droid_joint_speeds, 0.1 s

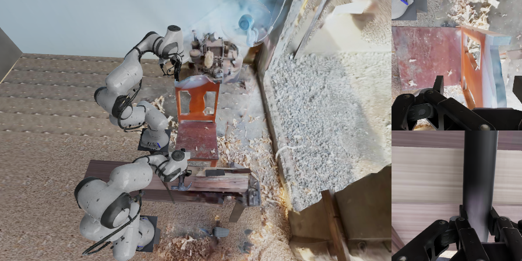R joints 7 -9 54 -154 13 148 135, 213 15 111, 0 -1 -100, 100 4 0, 29. L joints 50 -46 6 -136 6 91 53, 150 599 440, -2 3 -100, 1 100 3, 88. Camera 333 -379 1391, -3 51 -86, 100 7 0

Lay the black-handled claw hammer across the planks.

[0.00, -0.01, 0.01, 0.00, 0.01, 0.00, 0.00, 1.00, 0.00, 0.00, 0.00, 0.00, 0.00, 0.00, 0.00, 0.00]
